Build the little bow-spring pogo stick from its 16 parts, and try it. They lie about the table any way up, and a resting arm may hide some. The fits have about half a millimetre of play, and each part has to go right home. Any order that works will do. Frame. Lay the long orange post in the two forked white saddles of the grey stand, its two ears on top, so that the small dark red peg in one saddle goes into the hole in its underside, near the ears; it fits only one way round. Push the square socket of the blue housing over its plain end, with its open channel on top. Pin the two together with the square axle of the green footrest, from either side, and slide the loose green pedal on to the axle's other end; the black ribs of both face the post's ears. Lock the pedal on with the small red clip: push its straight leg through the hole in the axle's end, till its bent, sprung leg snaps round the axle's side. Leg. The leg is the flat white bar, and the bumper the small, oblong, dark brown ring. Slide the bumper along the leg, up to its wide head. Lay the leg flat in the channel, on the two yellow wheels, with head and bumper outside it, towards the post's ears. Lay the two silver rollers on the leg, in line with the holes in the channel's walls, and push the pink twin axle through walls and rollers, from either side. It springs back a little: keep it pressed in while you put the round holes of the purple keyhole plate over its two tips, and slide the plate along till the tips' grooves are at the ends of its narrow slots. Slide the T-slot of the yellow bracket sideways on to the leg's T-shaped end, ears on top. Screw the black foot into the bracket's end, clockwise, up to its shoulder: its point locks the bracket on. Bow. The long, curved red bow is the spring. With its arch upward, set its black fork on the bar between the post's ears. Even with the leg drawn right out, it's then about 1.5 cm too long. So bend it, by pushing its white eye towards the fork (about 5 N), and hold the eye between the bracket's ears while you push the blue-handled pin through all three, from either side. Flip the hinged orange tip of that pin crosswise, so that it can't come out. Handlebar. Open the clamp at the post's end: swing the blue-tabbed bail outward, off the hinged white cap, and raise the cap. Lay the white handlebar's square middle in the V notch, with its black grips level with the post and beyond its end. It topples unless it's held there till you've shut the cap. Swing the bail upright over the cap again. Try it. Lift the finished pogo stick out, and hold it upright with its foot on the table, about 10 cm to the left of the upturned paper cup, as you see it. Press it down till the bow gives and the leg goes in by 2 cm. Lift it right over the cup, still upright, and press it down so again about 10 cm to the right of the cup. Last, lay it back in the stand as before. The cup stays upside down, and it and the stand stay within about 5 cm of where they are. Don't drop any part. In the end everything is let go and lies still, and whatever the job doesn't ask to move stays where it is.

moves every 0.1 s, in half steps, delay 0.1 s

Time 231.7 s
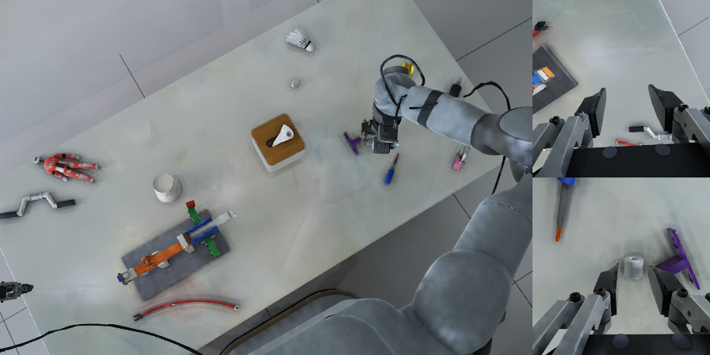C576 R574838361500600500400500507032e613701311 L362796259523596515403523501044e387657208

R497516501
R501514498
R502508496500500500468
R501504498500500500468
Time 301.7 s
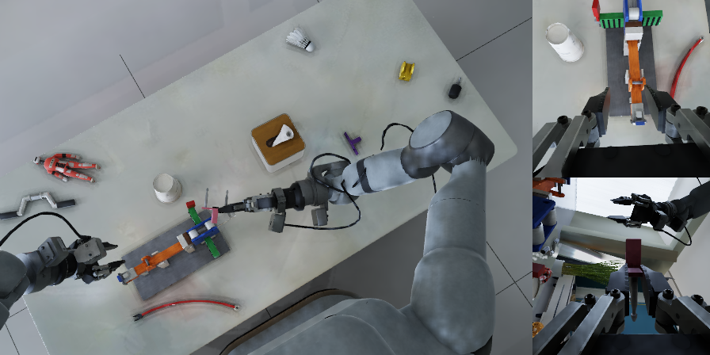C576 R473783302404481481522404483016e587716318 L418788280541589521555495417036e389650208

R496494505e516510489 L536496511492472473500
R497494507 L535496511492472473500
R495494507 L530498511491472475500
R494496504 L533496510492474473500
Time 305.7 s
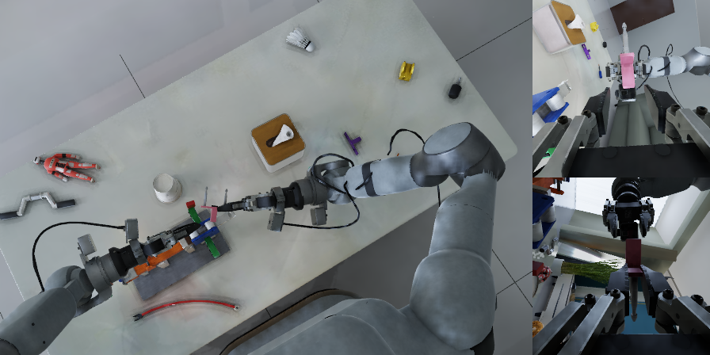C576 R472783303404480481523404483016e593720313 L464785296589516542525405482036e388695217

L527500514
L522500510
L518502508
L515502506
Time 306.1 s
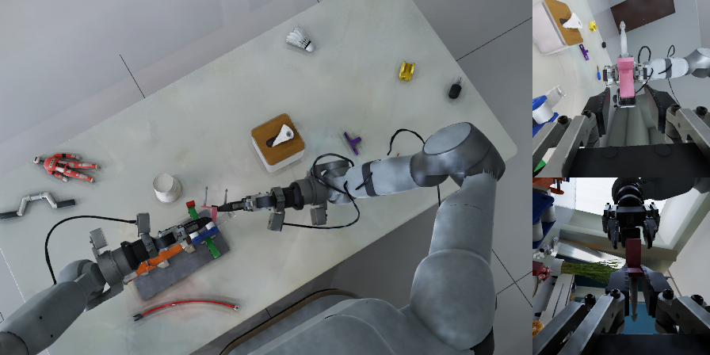C576 R472783303404480481523404483016e593720313 L468786299589516542525405483036e389696219

L513502506e502510496
L513502506e500510496
L511500505
L509502504
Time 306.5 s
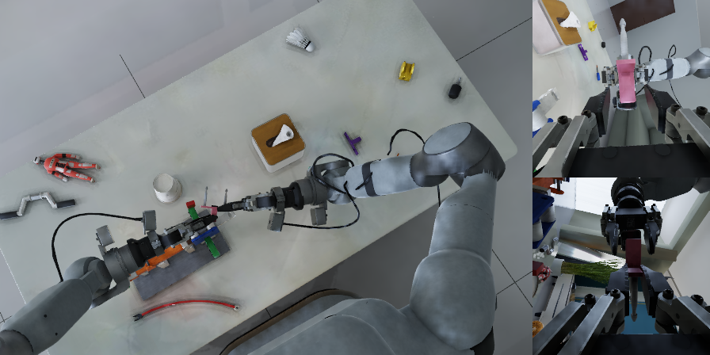C576 R472783303404480481523404483016e593720313 L471786300589516542525405483036e389698219

L506500502500500500465
L502500501500500500465
L497500501500500500476
L497500501500500500486
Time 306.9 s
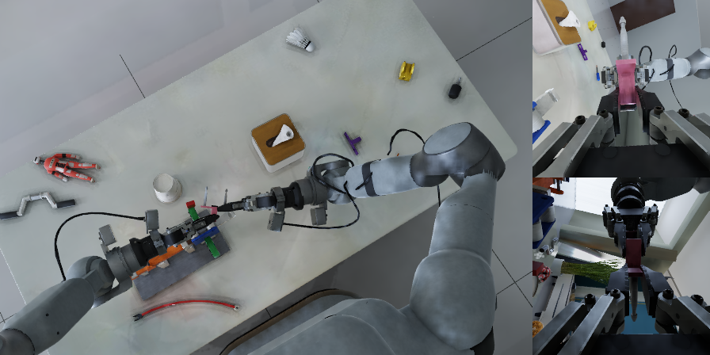C576 R472783303404480481523404483016e593720313 L472786300589516542525405483016e389698220

L497500501500500500486
L498500499500500500486
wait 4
R500500500500500500514
R500500500500500500512
R500500500500500500510
hold
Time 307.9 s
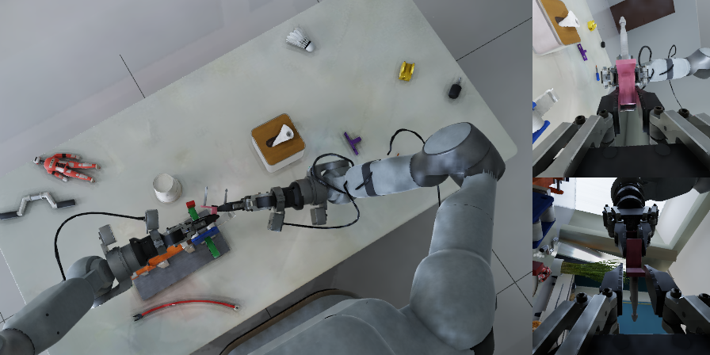C576 R472783303404480481523404483026e594720313 L472786300589516542525405483016e389698220

hold
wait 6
R516504503
R530506506
R534512506
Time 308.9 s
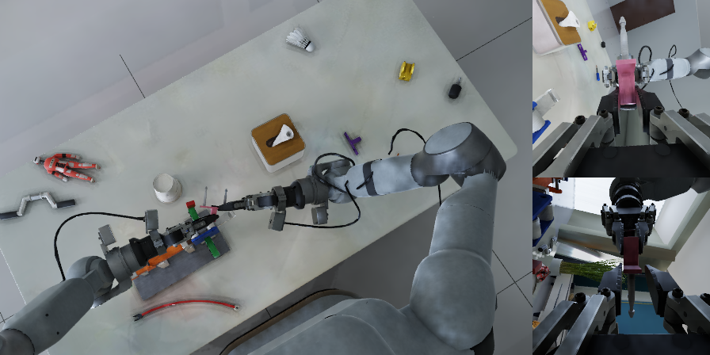C576 R474782304404480482524404482026e594720313 L472786300589516542525405483016e389698219

R530514500
R526514496
R521512496
R519510495e516506487
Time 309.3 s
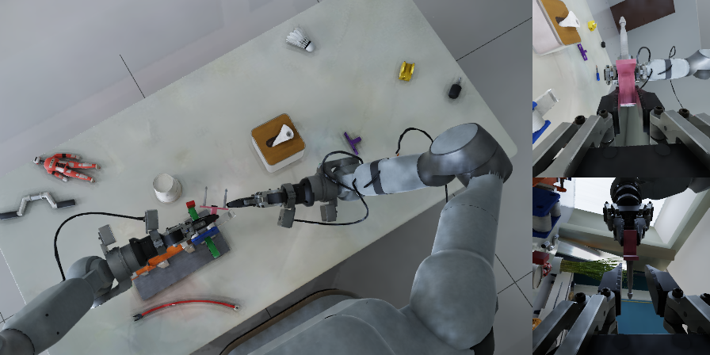C576 R479783305404480482524405482026e597720312 L472786300589516542525405483016e389698219

R519510495e517508486
R516506503
R512504503
R509504499
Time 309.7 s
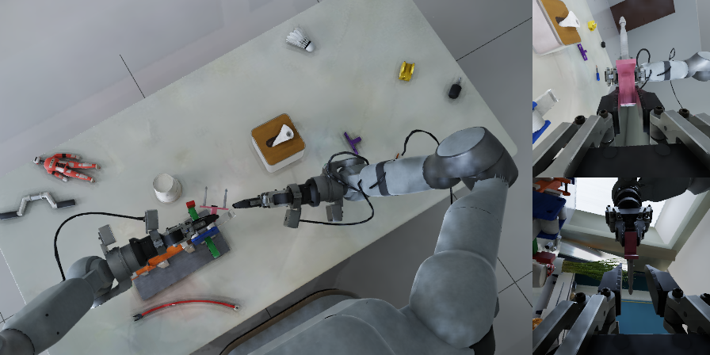C576 R482784305404480481523404482026e599720311 L472786300589516542525405483016e389698219

R503504497
R502502496
hold
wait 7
R528508510498504495500 L503510484498488495490
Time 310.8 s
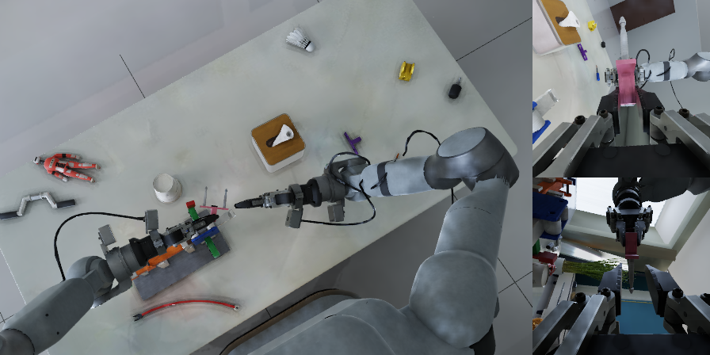C576 R483785305404480481523404483026e601719310 L472786300589516542525405483016e389699218

R555514519495508491500 L506522466496478489490
R562518522494508489500 L514528452495478487490
R555520519490512483509 L516530448496474485490
R552522527485518474509 L516534444495468482490
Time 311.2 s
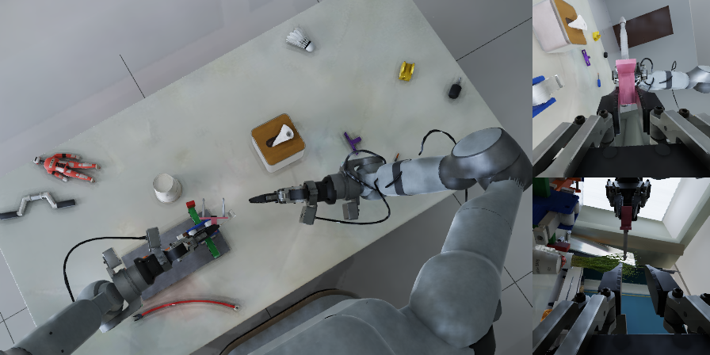C576 R493788310401488489513402485029e607715309 L472791294582511557521403488016e389704211

R533510514490512483506 L515524456494482489490
R527504514491512485500e540470483 L515524461494482489490e509538458
R535514524488518477500e549460478 L507530459496470485490e517554446
R548514534486522472500 L514550438492466479490
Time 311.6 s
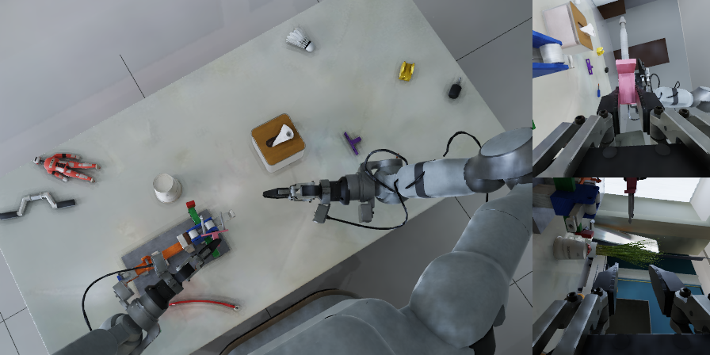C576 R502792316400505502495400493035e617707305 L473797284570506571513401495016e392713203

R540510528485520474500 L511552444493466482490
R535506526486520477500 L502562470493472486490
R534508523486518477500 L494570493495478487490
R522504514489512484500 L491552507499486493490
